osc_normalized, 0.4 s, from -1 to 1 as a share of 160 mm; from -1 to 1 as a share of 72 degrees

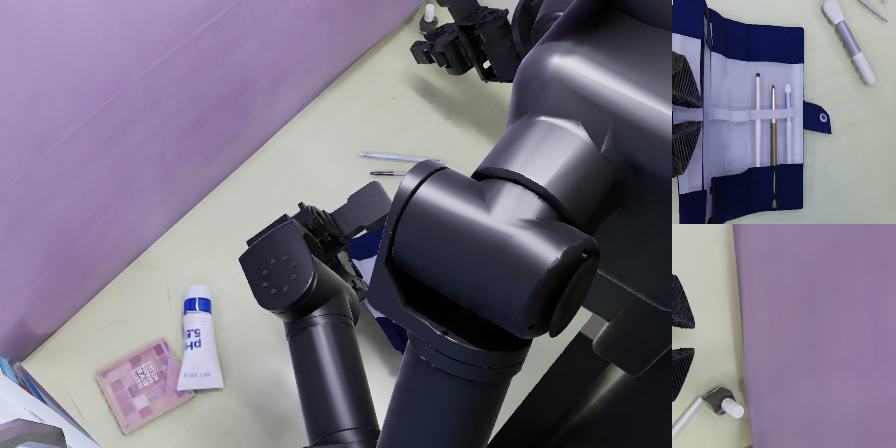R 376 -295 130, 66 -27 -71, -25 -96 14, 16. L 205 101 96, -17 -37 -91, -92 40 1, 11. Camera -71 500 1220, 29 -36 -89, -78 -62 0

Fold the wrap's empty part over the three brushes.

[0.000, 0.000, 0.000, 0.000, 0.000, 0.000, 0.66, -0.112, -0.236, 0.074, 0.160, -0.069, -0.002, 1.00]
